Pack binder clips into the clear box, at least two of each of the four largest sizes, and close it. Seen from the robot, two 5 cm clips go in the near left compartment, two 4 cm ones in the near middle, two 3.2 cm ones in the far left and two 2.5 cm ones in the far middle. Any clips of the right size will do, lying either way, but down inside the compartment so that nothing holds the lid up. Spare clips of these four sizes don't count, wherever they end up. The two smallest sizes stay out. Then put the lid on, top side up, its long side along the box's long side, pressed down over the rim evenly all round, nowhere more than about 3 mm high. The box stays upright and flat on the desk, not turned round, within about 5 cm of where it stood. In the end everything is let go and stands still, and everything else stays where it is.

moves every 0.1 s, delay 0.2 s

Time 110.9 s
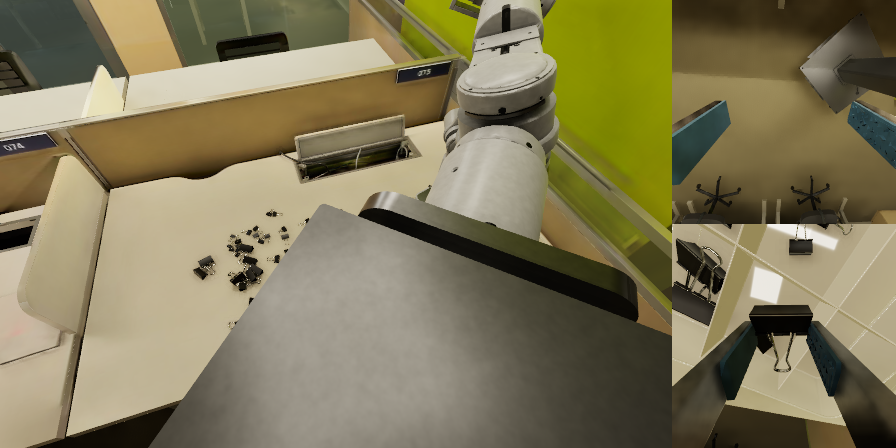C554 R563698385499600500584501554040e575550394 L359621186506600503593494536094e372586139 E437552

R500512500
R501514499
R501514499
R501513499
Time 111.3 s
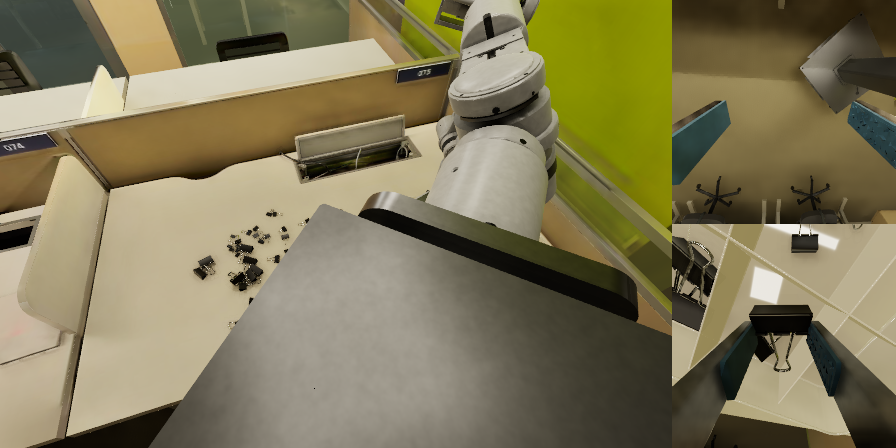C554 R563703385499600500584501554040e570555396 L359621186506600503593494536094e372586139 E437552

R502513499
R501514500
R501512499
R501509499
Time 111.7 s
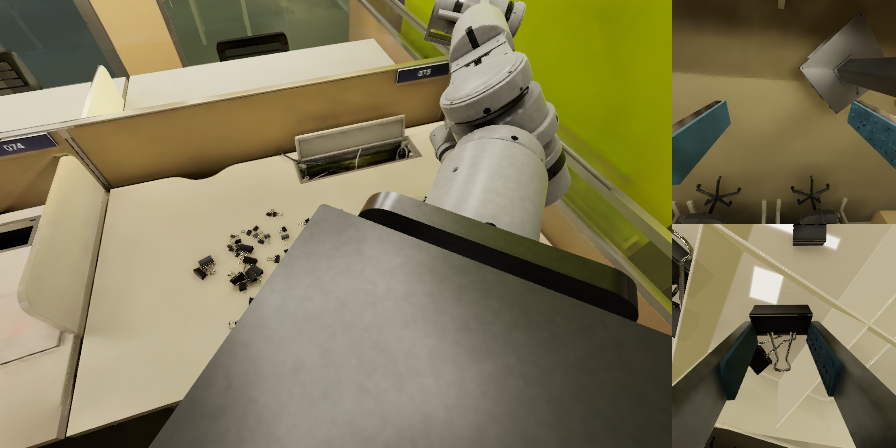C554 R563709385499600500584501555040e567560396 L359621186506600503593494536094e372586139 E437552

R501507500
R500503500500499500514
R500500499500499500509
hold
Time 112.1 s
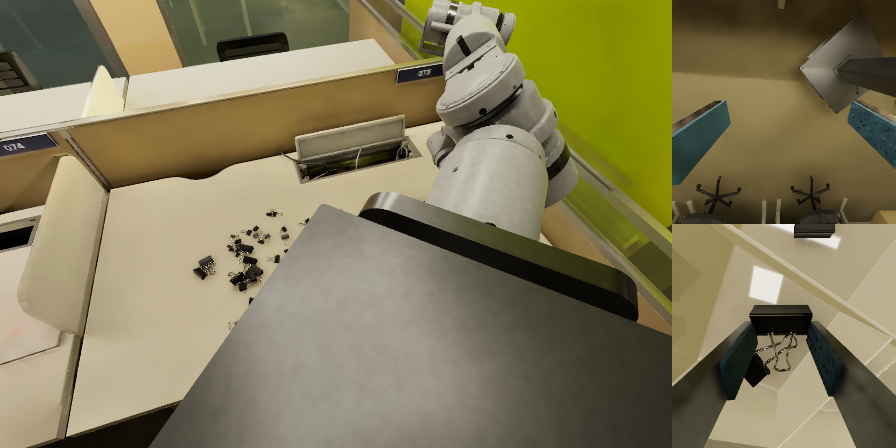C554 R563713385499600500583501555043e566564397 L359621186506600503593494536094e372586139 E437552

hold
hold
hold
hold
